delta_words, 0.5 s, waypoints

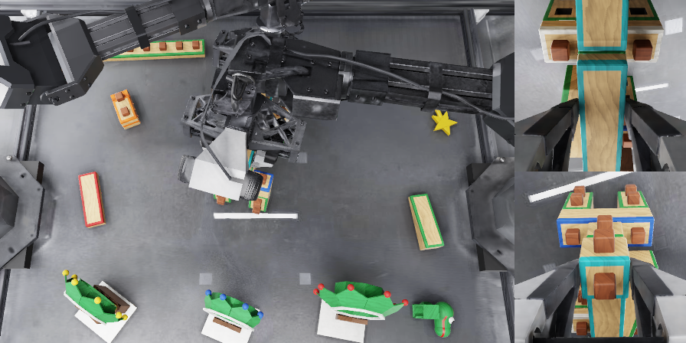R -20 628 207, -4 99 -15, -97 0 25, 31. L 9 672 319, -9 92 -37, 97 -1 -25, 31. Camera 806, 0 96 29, 100 0 0

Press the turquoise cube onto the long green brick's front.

R right 2 down 9 away 10 tipaway 0 close 31 L down 2 away 1 tipaway 0 close 31
